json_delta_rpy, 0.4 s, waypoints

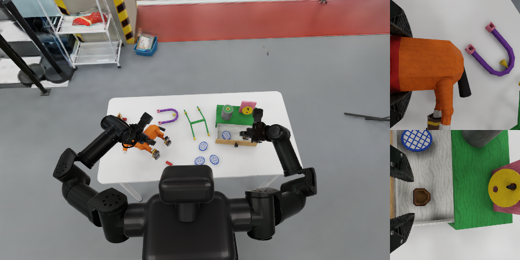R 504 -352 76, 40 -3 -92, -14 -99 -3, 52. L 502 234 81, 36 -18 -91, -60 -79 -8, 72. Camera -96 -15 1280, 47 -2 -88, -3 -100 0

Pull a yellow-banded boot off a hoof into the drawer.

{"right": {"position": {"x": -18.9, "y": 58.8, "z": 49.2}, "rotation": {"roll": 17.7, "pitch": -5.6, "yaw": -4.5}, "grip": 0.55}, "left": {"position": {"x": 6.5, "y": -52.0, "z": 53.7}, "rotation": {"roll": -17.1, "pitch": -19.6, "yaw": 1.3}, "grip": 0.32}}
